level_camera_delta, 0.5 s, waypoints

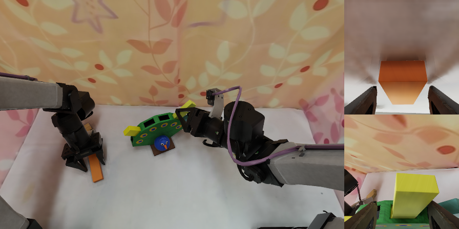R 39 438 267, -66 35 66, 65 71 28, 50. L -244 555 150, 20 87 -45, 92 0 39, 50. Camera 574, 0 86 52, 100 0 0

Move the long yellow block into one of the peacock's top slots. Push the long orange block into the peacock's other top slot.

R501503499499500499499 L500500500500500500499
